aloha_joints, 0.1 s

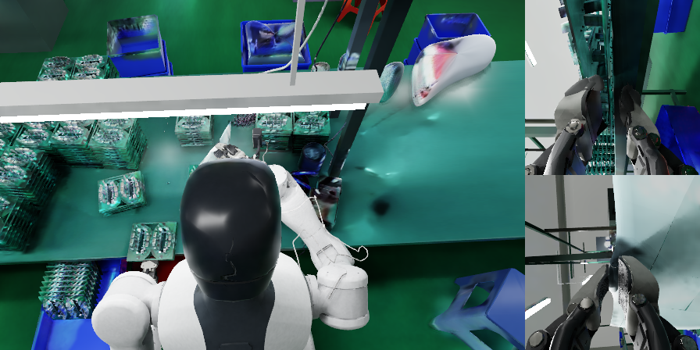R joints -52 -76 55 -109 30 40 3, 509 67 350, 68 73 -9, -6 -7 -100, 8. L joints 125 -88 -106 -80 159 50 26, 226 361 1, 100 0 0, 0 0 -100, 14. Camera -111 -48 1216, 50 -3 -87, -5 -100 0
[2.176, -1.541, -1.842, -1.404, 2.779, 0.872, 0.453, 0.11, -0.913, -1.335, 0.968, -1.909, 0.531, 0.691, 0.054, 0.07]

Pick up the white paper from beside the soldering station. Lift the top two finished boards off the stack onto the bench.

[2.176, -1.541, -1.841, -1.404, 2.779, 0.872, 0.453, 0.12, -0.913, -1.335, 0.969, -1.909, 0.532, 0.691, 0.054, 0.00]
